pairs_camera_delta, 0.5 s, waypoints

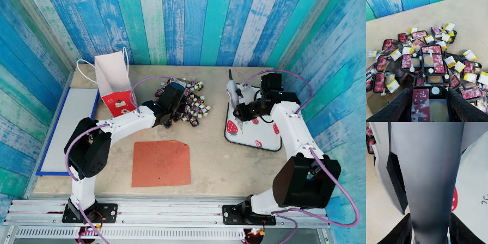R 226 -38 797, -33 8 94, 90 -28 34, 32. L -19 -112 875, 23 -39 89, 94 32 -11, 37. Camera 839, 2 -47 -88

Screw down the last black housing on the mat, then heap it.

R: position x=+78 y=-7 z=+13 rotation rx=-13.2 ry=+10.2 rz=-5.2 grip=-32 | L: position x=+2 y=-20 z=+2 rotation rx=+5.0 ry=+2.3 rz=-4.0 grip=-2
